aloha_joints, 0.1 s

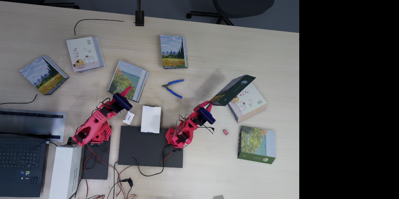R joints 43 -41 95 -39 90, 158 -332 86, 70 -66 -26, -69 -72 -4, 2. L joints 39 -58 55 51 9, 150 69 114, 52 -40 -75, -65 39 -66, 69. Camera -3 -5 945, 17 -4 -98, 6 -100 5
[0.688, -1.006, 0.957, 0.891, 0.156, 0.60, 0.751, -0.724, 1.651, -0.672, 1.562, 0.02]

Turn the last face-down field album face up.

[0.688, -1.006, 0.957, 0.891, 0.156, 0.60, 0.767, -0.904, 1.654, -0.516, 1.973, 0.00]
